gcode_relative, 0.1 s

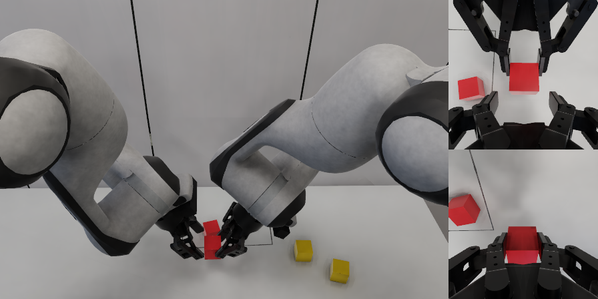R 403 7 115, 0 50 -87, -100 0 0, 37. L 404 63 128, 0 -50 -87, -100 0 0, 66. Camera -151 36 882, 76 -4 -65, -4 -100 2

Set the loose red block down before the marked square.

T1 G91 G1 X0.2 Y-12.9 Z-5.6 A0.0 B0.0 C0.0 S0.4
T2 G91 G1 X5.4 Y7.3 Z6.8 A0.9 B0.0 C0.5 S65.5
